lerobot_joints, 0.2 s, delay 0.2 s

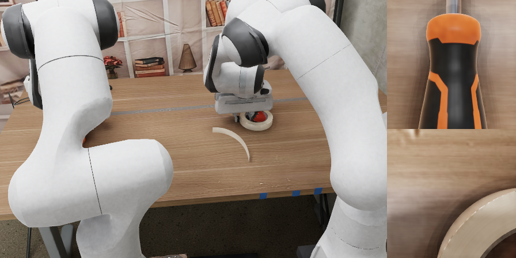R joints 38 50 -30 -105 40 144 28, 614 -161 17, 0 0 -100, 0 -100 0, 26. L joints 12 48 2 -100 -2 147 -120, 636 405 20, 0 0 -100, 0 100 0, 41. Camera -449 139 773, 80 -9 -59, -12 -99 -1
{"right_j1.pos": 37.8, "right_j2.pos": 49.8, "right_j3.pos": -29.7, "right_j4.pos": -105.5, "right_j5.pos": 40.2, "right_j6.pos": 144.3, "right_j7.pos": 28.1, "right_grip.pos": 33, "left_j1.pos": 12.2, "left_j2.pos": 47.5, "left_j3.pos": 1.8, "left_j4.pos": -99.7, "left_j5.pos": -2.3, "left_j6.pos": 147.1, "left_j7.pos": -119.7, "left_grip.pos": 53}

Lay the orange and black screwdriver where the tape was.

{"right_j1.pos": 37.8, "right_j2.pos": 49.8, "right_j3.pos": -29.7, "right_j4.pos": -105.5, "right_j5.pos": 40.2, "right_j6.pos": 144.3, "right_j7.pos": 28.1, "right_grip.pos": 36, "left_j1.pos": 12.1, "left_j2.pos": 47.5, "left_j3.pos": 1.8, "left_j4.pos": -99.7, "left_j5.pos": -2.3, "left_j6.pos": 147.1, "left_j7.pos": -119.7, "left_grip.pos": 40}
